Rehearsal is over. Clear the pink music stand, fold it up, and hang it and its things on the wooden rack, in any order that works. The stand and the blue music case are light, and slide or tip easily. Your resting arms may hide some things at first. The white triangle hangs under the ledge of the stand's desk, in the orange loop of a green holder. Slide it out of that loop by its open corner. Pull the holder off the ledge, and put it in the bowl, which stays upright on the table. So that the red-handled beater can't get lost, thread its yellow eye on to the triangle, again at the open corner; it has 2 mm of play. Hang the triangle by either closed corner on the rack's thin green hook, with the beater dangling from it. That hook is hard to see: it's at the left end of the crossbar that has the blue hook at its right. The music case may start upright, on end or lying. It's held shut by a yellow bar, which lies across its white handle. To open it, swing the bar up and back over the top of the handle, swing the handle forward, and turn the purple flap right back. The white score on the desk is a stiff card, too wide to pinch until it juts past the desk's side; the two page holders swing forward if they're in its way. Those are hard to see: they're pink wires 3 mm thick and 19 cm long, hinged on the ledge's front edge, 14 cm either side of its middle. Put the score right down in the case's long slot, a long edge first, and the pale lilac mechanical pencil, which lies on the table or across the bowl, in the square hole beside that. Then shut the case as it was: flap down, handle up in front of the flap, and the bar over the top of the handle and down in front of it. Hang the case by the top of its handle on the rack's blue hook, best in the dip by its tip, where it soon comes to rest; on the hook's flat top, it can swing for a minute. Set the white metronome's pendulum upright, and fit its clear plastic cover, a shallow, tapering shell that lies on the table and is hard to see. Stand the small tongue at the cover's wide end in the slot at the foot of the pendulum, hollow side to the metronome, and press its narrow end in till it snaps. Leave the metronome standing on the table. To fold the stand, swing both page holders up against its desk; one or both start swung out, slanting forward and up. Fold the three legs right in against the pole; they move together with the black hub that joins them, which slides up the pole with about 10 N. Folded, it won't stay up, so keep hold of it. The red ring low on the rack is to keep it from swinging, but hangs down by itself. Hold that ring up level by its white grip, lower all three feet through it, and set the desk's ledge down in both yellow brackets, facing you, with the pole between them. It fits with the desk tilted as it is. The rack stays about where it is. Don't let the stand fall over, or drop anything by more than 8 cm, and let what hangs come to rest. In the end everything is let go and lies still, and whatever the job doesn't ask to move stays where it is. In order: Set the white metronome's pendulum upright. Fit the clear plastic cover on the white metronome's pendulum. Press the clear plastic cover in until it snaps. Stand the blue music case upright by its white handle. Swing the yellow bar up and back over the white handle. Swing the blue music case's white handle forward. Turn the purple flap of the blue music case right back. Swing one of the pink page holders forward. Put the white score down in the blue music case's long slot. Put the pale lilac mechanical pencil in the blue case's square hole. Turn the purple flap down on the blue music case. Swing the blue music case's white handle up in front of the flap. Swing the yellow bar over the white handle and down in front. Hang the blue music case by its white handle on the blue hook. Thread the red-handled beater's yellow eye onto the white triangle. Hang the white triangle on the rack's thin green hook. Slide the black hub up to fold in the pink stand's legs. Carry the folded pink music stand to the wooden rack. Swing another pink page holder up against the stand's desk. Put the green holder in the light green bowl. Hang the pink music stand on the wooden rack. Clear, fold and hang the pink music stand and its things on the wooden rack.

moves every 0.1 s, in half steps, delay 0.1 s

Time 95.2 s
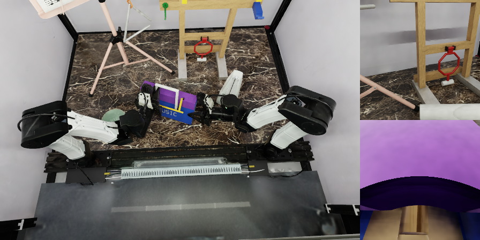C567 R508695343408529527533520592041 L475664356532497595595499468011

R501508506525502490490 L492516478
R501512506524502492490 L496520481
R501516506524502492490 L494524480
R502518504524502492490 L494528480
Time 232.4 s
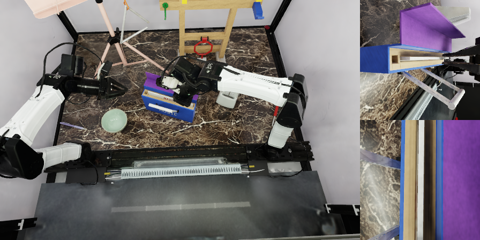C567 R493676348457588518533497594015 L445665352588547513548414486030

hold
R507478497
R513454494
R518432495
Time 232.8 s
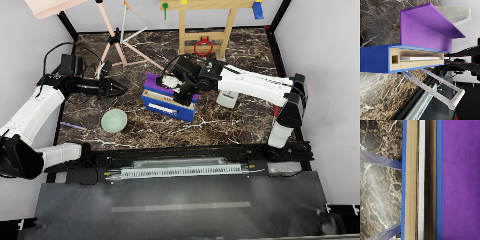C567 R493674348457588518533497594015 L445665352588547513548414486030

R522422492
R523452491
R522482492497500493500
R519508493497500491500
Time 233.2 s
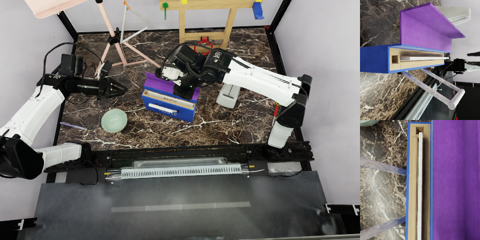C567 R494662348454587519533497594015 L445665352588547513548414486030

R512516496498500492500
R507512497
R503510499
R503510499
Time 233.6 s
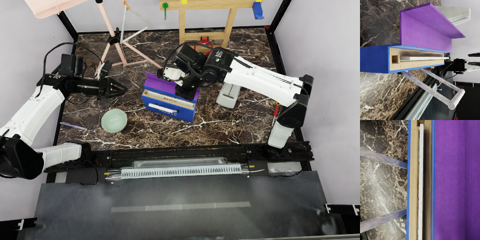C567 R495662347456588518533497594015 L445665352588547513548414486030

R502510501
R502508501
R500508500
R501508498
R501508498
R501508498
R500508500
R500506500
R500504500
R500504500
hold
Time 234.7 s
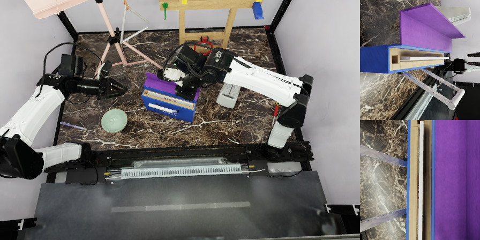C567 R496663347457588518533497594015 L445665352588547513548414486030

hold
hold
L491510499490490508500
L479520499482480517500
L472530496475472524500
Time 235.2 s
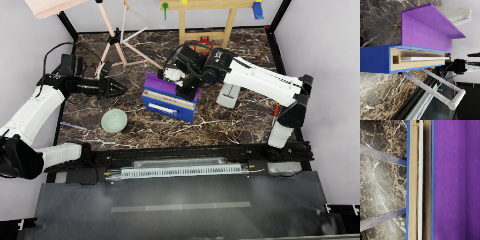C567 R496663347457589518533497594015 L445665352587548513549414487030

L464534493468466527500
L460536491467462529500
L456538491464460529500
L454540490466458530500
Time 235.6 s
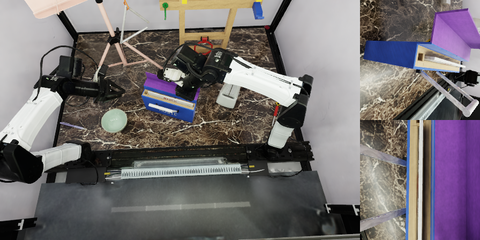C567 R496663347457589518533497594015 L440669352578559519560420503030

L453540488466456530500
L451538487468454532500
L449538486469454530500
L446540484469454530500
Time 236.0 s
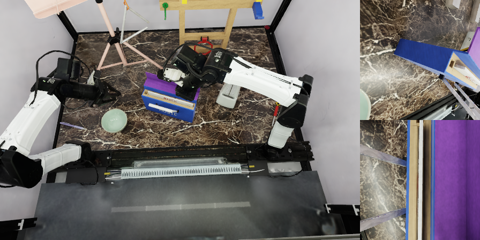C567 R496663347457589518533497594015 L433674351565572525567430525030

L444540483470454531500
L443540482472452532500
L442540479473452530500
L438540479475450531500
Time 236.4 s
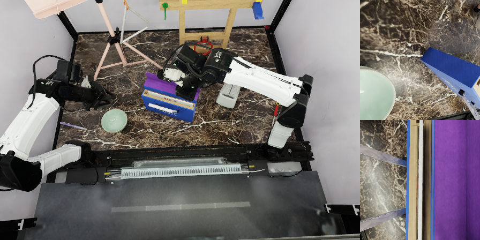C567 R496663347457589518533497594015 L427678350549582528569443545030

L436542478477450533500
L434544474476450534500
L432548473477450535500
L427548469477450535500
